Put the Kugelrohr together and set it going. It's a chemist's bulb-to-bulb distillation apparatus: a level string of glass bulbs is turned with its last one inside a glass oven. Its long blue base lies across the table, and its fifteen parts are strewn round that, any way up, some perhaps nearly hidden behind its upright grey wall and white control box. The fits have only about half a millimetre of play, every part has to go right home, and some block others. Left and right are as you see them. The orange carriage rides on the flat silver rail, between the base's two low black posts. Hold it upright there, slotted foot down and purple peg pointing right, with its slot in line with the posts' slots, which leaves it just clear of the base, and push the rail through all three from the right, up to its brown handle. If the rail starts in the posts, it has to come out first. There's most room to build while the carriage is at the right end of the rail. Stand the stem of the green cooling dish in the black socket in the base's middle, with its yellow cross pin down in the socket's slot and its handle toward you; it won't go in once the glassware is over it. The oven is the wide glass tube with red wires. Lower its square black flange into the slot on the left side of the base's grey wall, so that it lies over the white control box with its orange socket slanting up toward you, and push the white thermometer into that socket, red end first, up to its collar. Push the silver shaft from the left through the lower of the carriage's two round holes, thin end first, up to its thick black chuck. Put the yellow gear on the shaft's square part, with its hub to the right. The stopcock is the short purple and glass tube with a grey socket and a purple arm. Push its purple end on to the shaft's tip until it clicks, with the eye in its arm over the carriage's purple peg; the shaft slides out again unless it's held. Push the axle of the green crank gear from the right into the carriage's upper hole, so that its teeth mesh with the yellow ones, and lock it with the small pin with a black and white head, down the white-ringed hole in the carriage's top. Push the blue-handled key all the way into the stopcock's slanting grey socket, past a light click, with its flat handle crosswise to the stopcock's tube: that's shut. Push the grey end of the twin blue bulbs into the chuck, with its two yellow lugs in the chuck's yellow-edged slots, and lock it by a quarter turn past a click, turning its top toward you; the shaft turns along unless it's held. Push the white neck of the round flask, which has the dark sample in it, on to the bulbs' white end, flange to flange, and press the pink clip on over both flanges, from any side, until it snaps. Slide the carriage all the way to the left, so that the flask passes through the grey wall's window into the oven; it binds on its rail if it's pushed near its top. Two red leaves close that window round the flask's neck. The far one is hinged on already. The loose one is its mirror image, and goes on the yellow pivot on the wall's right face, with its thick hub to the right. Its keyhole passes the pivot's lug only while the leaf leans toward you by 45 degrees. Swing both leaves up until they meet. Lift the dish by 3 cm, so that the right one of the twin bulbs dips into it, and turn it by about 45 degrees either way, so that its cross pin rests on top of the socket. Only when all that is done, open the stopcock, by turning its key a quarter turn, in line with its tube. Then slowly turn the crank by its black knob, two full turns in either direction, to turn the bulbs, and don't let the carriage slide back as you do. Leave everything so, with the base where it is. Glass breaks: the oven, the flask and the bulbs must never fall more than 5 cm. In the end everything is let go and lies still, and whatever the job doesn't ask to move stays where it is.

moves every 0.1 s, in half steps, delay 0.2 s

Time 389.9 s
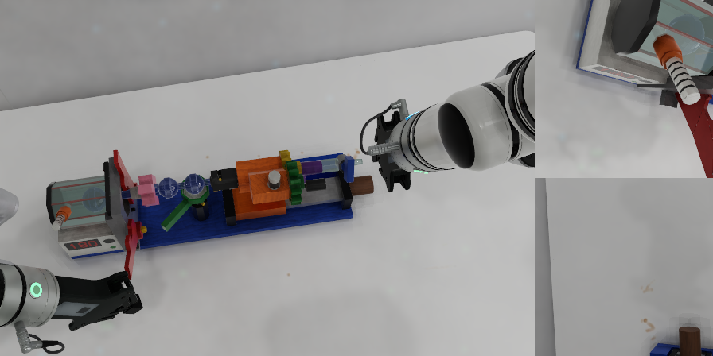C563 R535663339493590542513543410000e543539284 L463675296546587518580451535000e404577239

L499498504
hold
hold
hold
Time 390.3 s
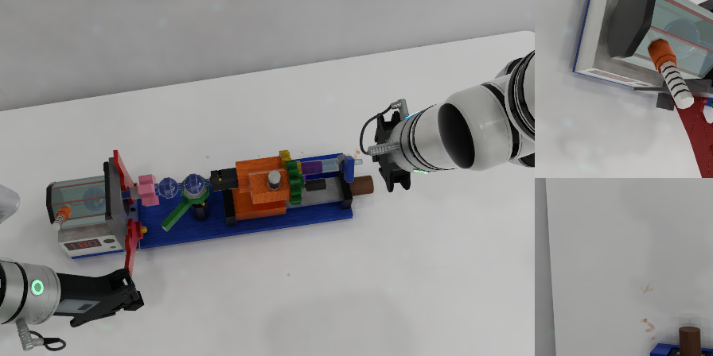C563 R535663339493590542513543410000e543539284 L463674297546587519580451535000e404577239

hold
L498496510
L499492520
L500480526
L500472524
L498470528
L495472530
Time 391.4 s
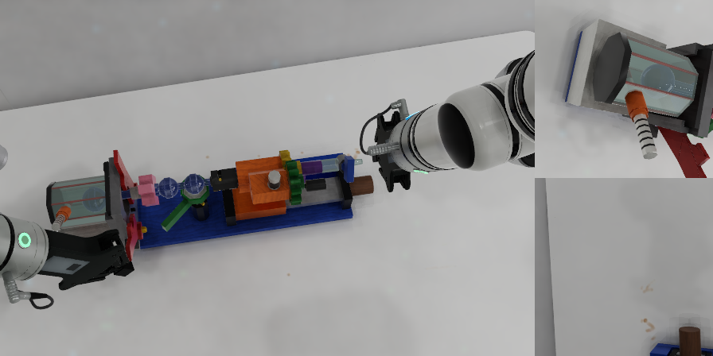C563 R535663339493590542513543410000e543539284 L461667306545588518580452535000e406575245

L504482537
L505486535
L506490523
L507492517
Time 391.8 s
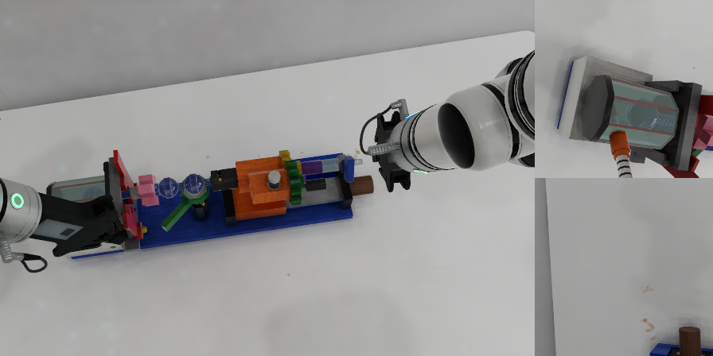C563 R535663339493590542513543410000e543539284 L459663315545587519580451535000e409574250

L507494519
L507494517
L508494513
L508494513
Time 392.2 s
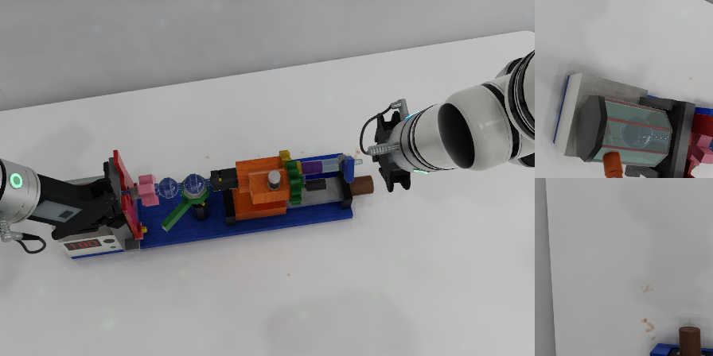C563 R535663339493590542513543410000e543539284 L459663319545587519580452535000e411574253

L508494513
L508496511
L508494513503500496500
L509494507
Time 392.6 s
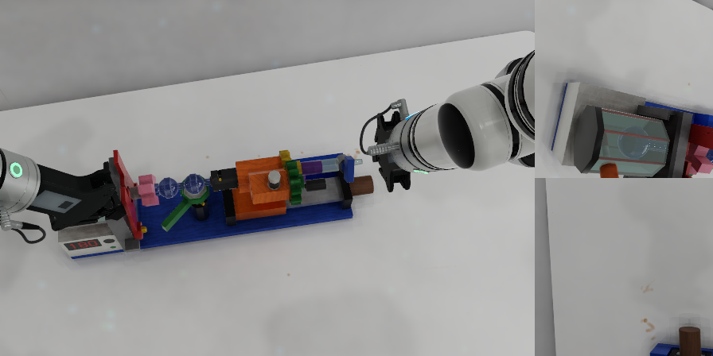C563 R535663339493590542513543410000e543539284 L458662321545588519580452535000e413575255

L510496504
L508496501
L508496501
L508496501
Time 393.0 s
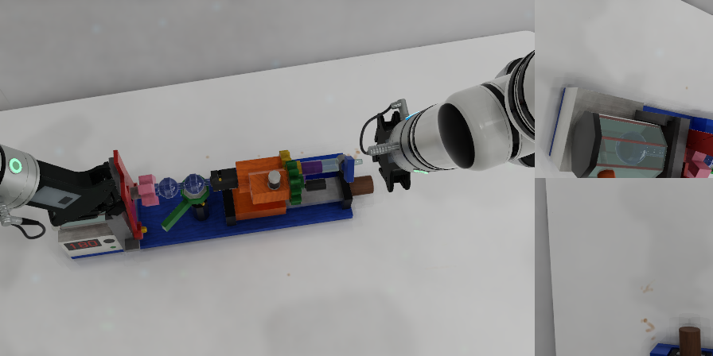C563 R535663339493590542513543410000e543539284 L458662322545587520580451535000e413575255

L508496501
L508498501
L508498501
L501490492
L495484483
L481464481
L460454482
L467470491
L483494495
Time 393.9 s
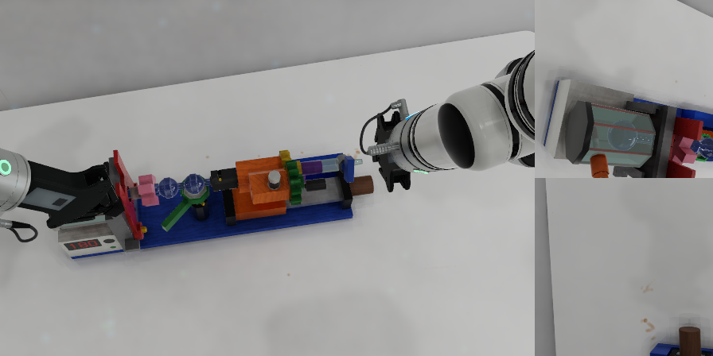C563 R535663339493590542513543410000e543539284 L458656320547586520579449534000e410573252

L491504493
L491506495
L491506495
L492504497
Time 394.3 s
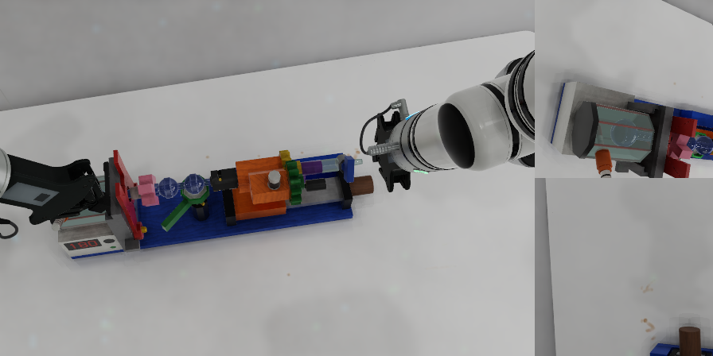C563 R535663339493590542513543410000e543539284 L456653319547586520579449534000e409570251

L494504497
L494504497
L496502499
hold
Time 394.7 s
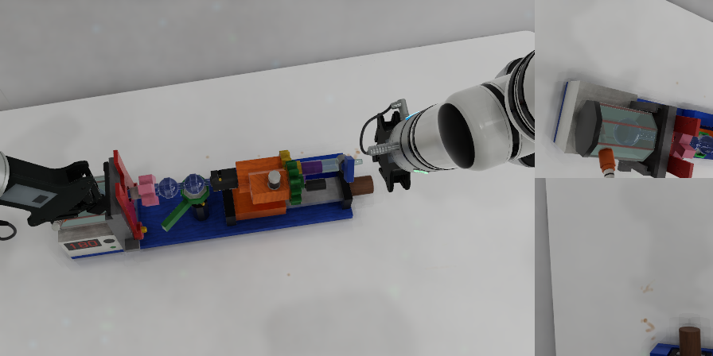C563 R535663339493590542513543410000e543539284 L455653319547586520579449534000e409570251

hold
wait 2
R497498495503484507522
R495496491506470513522
R503494492508470515517
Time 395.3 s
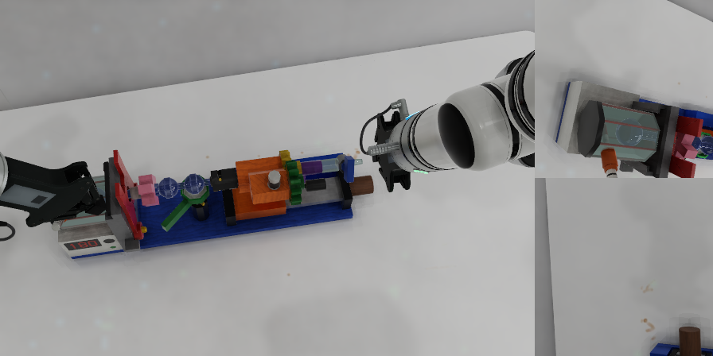C563 R534663339491590542515543411002e546539285 L455654319546586520579450534000e409570251

R501492494508470513500
R499492492508468513500
R500492490510468516500
R504494490510470516500
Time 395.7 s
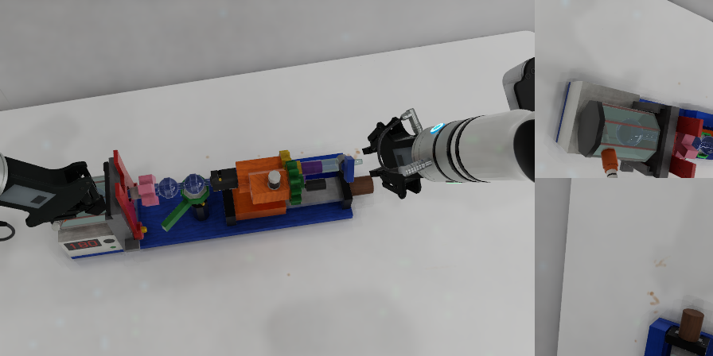C563 R533662337472586542532550420022e566540291 L455654319546586520579450534000e409570251

R504496488508468513500
R505496491508468511500
R511498494508468511500
R511500492508468511500
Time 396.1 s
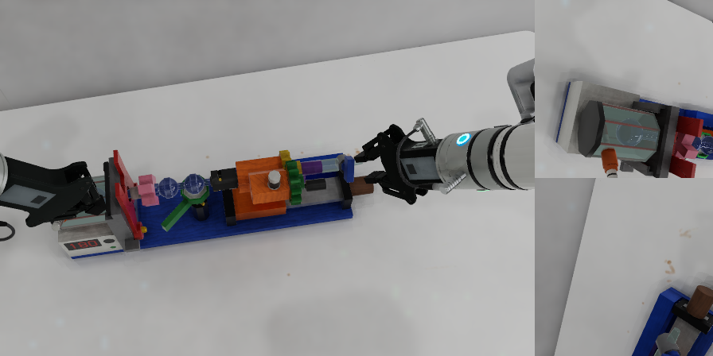C563 R530660334452579538545560434022e591549290 L455654319546586520579450534000e409570251

R526510490507472509500
R522516477503472509500
R505512470500470510500
R494502475506470501500
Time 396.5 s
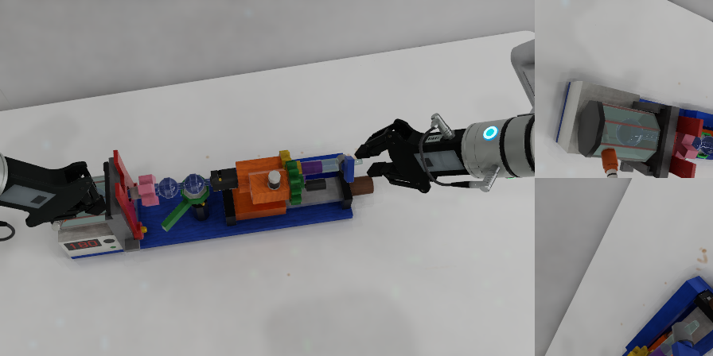C563 R530658333437571531556569453022e616570278 L455654319546586520579450534000e409570251

R491500478509474491500
R491496482517476480500
R494494485518480473500
R495490491521484469500
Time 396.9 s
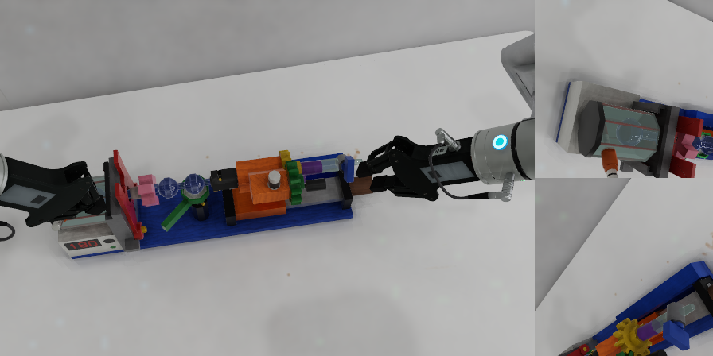C563 R530659329434572521565569470022e616576275 L455654319546586520579450534000e409570251

R496486497523486467500
R492484497525484468500
R488482498525482470500
R489486494525480468500
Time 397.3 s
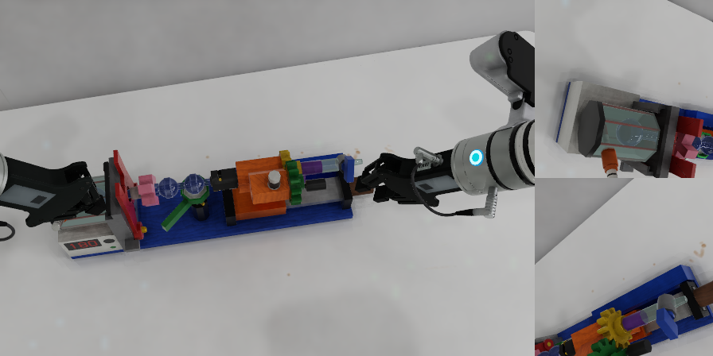C563 R530659326450583525581555482022e610561283 L455654319546586520579450534000e409570251

R496494489522484465500
R492494485519484467500
R490494486519486469500
R490494486519486469500e435512524
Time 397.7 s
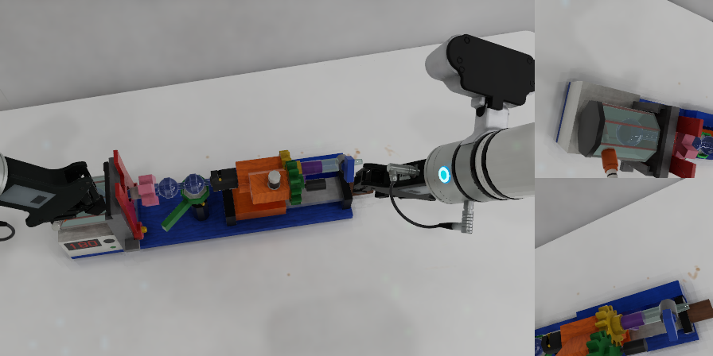C563 R530657325467588535593535499022e601555289 L455654319546586520579450534000e409570251

R492494485519486469500e426512523
R490494484519488469500
R490496486519488467500
R490498488511490481500
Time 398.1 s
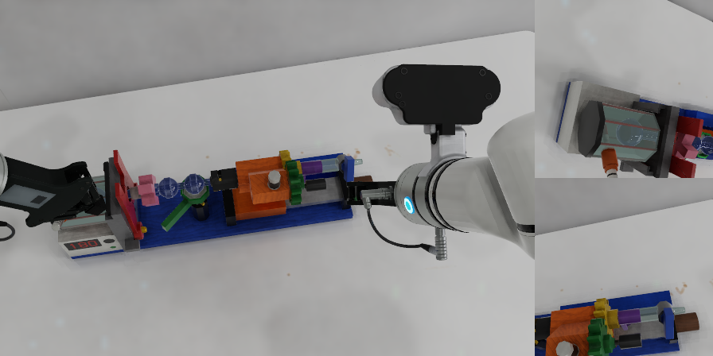C563 R529655323485588545599512510022e588556293 L455654319546586520579450534000e409570251

R493500495503496494500
hold
hold
hold
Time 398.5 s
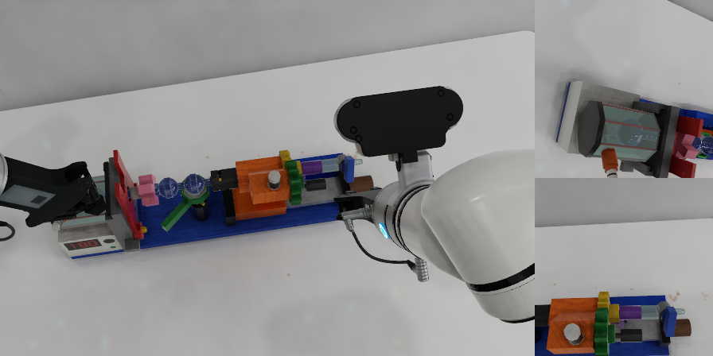C563 R527655321492586550599500515022e577557295 L455654319546586520579450534000e409570251

hold
R500512526497502504500
R498524550497504508500
R501524557497508508500
R500516538499506504500
R498518524
